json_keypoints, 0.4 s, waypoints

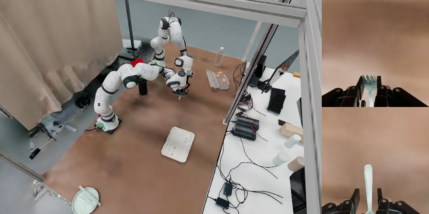R 488 10 153, -4 25 -97, -99 -15 0, 35. L 477 81 147, 6 -42 -91, 99 14 0, 25. Camera 842 -1157 1378, -29 58 -76, 90 44 0
{"right": {"points": [492.6, -20.9, 269.4, 515.2, 13.7, 153.4, 461.0, 5.3, 153.3]}, "left": {"points": [470.2, 131.3, 256.1, 499.4, 84.2, 147.3, 454.9, 77.7, 147.5]}}

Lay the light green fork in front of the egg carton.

{"right": {"points": [495.3, -42.5, 316.1, 521.2, -7.4, 200.0, 459.8, -17.0, 200.1]}, "left": {"points": [470.9, 150.4, 257.2, 488.3, 102.7, 148.0, 468.5, 99.5, 148.1]}}
